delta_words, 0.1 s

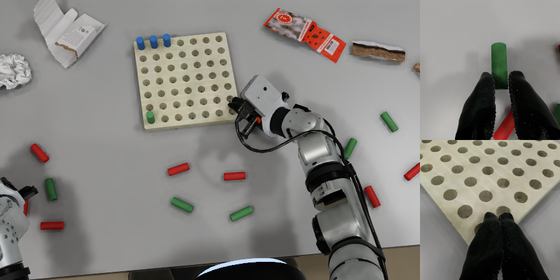R 47 940 408, -70 49 51, 59 -1 81, 0. L -365 917 243, -41 73 55, 81 1 59, 12. Camera 963, 0 94 34, 100 0 0

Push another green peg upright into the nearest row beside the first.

R right 4 down 9 near 5 tipnear 1 tipright 1 L up 2 away 1 tipaway 0 close 12
